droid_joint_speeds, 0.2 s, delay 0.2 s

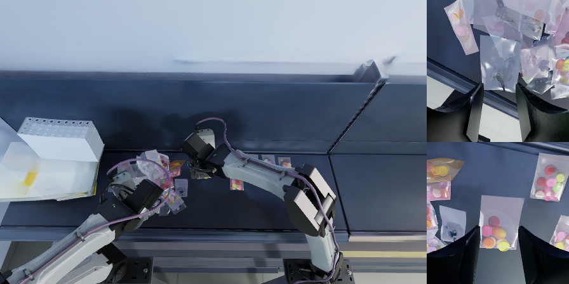R joints 53 119 93 -36 19 38, 317 55 73, 52 15 -84, 20 -98 -6, 48. L joints -36 53 30 -50 -31 -62, 169 262 68, 51 26 -82, 50 -87 3, 41. Camera -83 35 898, 53 -1 -85, 1 -100 2

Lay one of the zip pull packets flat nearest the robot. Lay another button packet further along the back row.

[-0.24, -0.34, -0.50, 0.24, -0.03, -0.17, 0.49, -0.41, 0.39, 0.19, 0.02, 0.00, -0.25, 0.56]
